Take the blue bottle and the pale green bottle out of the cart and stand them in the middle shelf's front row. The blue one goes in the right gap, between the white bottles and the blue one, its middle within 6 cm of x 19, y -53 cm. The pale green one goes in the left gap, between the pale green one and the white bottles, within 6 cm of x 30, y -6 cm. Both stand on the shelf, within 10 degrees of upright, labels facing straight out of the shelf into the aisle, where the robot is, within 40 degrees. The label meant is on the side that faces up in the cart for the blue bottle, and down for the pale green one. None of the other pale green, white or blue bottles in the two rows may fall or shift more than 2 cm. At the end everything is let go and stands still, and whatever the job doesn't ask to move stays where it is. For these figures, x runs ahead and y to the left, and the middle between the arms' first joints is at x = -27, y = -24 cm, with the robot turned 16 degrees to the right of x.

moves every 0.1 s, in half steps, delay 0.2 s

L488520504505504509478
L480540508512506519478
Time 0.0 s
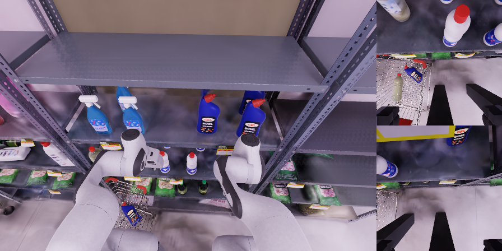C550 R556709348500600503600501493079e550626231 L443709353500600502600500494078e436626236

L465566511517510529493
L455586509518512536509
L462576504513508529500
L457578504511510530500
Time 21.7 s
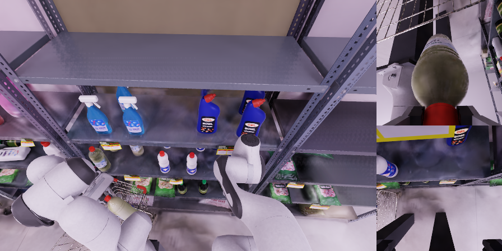C550 R556709348500600503600501493078e550626231 L392748328583541462542497590029e401633296

L561420549488444477490
L560420550490444476490
L557422554492444475490
L556424557494446476490
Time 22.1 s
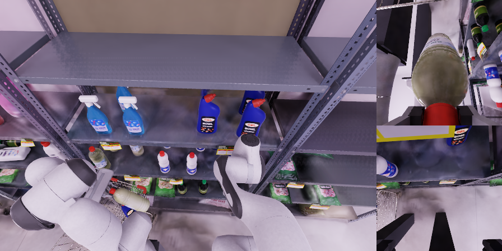C550 R556709348500600503600501493078e550626231 L399743337593535489513497599029e404630294

L553426560496446475490
L552430561497444477490
L548432563499444476490
L546432564501444475490
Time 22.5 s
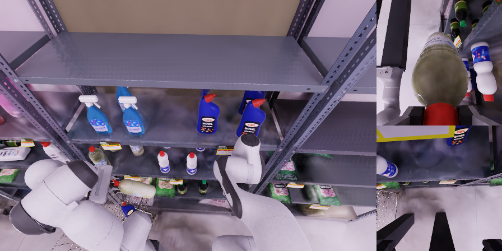C550 R556709348500600503600501493078e550626231 L403738345595529511490497599029e407628291

L545432567503446476490
L545432569503446476490
L545432571506448477490
L544432572506448477490
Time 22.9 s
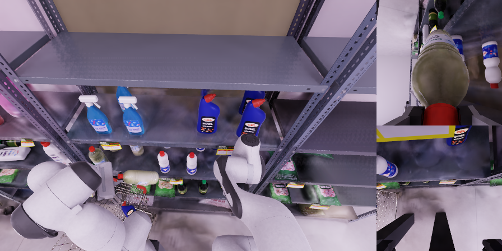C550 R556709348500600503600501493078e550626231 L407734355590521538462497593029e411626289

L542432573509448478490
L540432574509448478490
L539434572511450478490
L537434573514450479490
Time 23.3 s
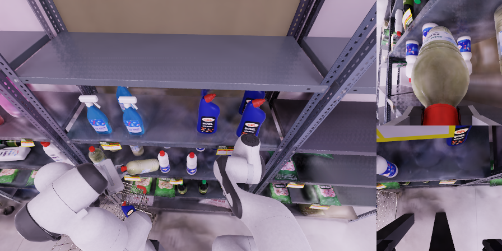C550 R556709348500600503600501493078e550626231 L410731365577514562438497578029e417624287

L535436568516452483490
L529440561517458485490
L525442548516468487490
L521444541517472489490
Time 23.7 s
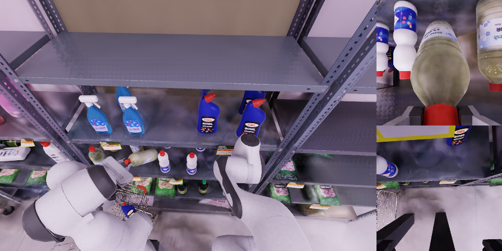C550 R556709348500600503600501493078e550626231 L413728376556507582418499557030e424622286

L517444538515476490490
L516446535515478490490
L516444532516482492490
L516444532516484492490
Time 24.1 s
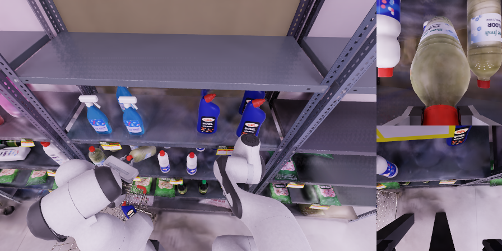C550 R556709348500600503600501493078e550626231 L414727380546504589411500546030e427621285

L516444532516484492490
L516444532516484492490
L517444529515488494490
L516446523515494494490
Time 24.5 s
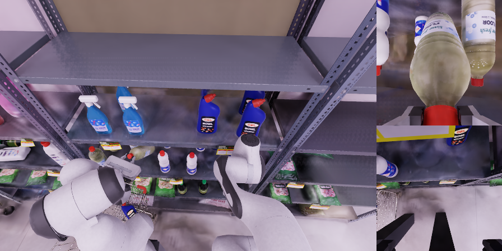C550 R556709348500600503600501493078e550626231 L415726383537502593407500537030e428621285

L514446518513496495490
L513446516512498494490
L513446516512498494490
L513446516513500495490
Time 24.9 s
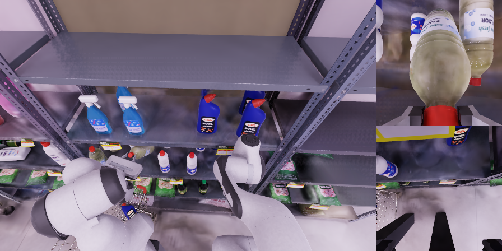C550 R556709348500600503600501493078e550626231 L415726384533502594406500533030e430621285

L514450513512502494490
L509462509510502493490
L504478503506500495490
L499494498
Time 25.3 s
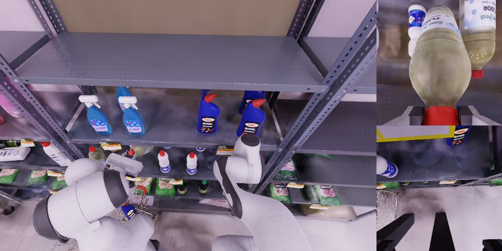C550 R556709348500600503600501493078e550626231 L417721386533498594406499533030e432620284

L498504496
L497506499
L496506500
L495504503
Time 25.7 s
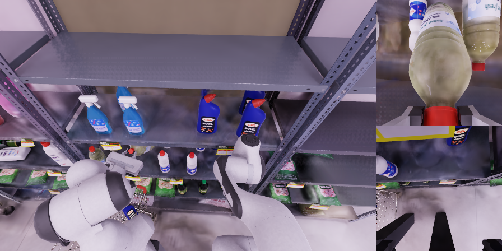C550 R556709348500600503600501493078e550626231 L417719386533495594406500533029e434620282

L495502503
L495502503
L495502503
L495502503
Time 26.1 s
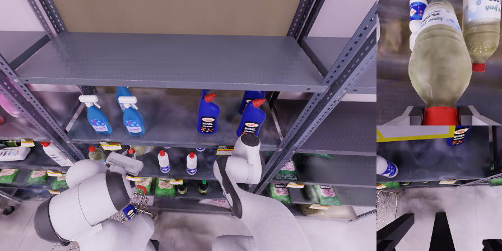C550 R556709348500600503600501493078e550626231 L417719385533495594406500533029e434620282

L495504503
L495504503
L497502504
L497502504
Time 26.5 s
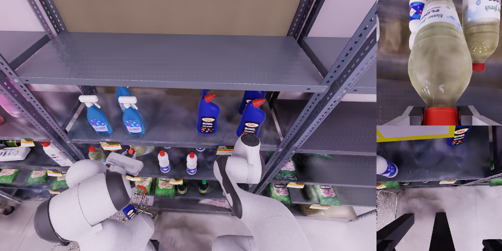C550 R556709348500600503600501493078e550626231 L417719385533495594406500533030e433620282

L497500504
hold
hold
hold
